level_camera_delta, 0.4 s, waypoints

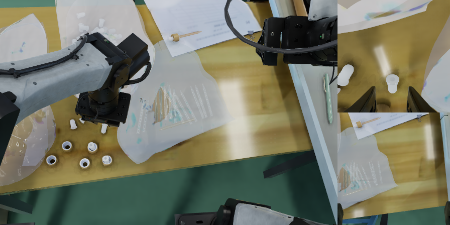R 274 405 298, -2 89 46, 100 -2 7, 98. L -32 683 251, 0 100 -7, 99 -1 -14, 31. Camera 719, 16 91 38, 99 -17 0

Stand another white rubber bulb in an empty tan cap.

R500500500 L500517500499500501501
